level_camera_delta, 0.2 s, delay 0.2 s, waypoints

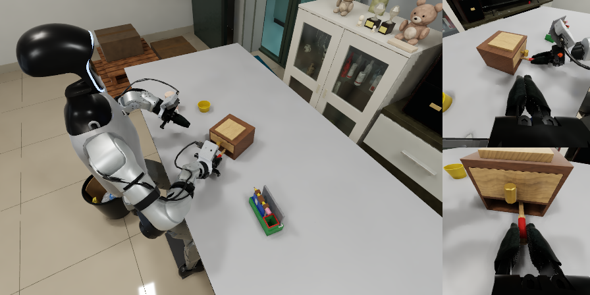R -14 695 571, 48 43 76, 84 1 -54, 12. L -128 607 665, 87 42 -27, -30 0 -96, 0. Camera 719, 0 74 67, 100 0 0

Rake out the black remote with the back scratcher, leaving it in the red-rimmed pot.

R499507499501500500488 L500500500500499500500
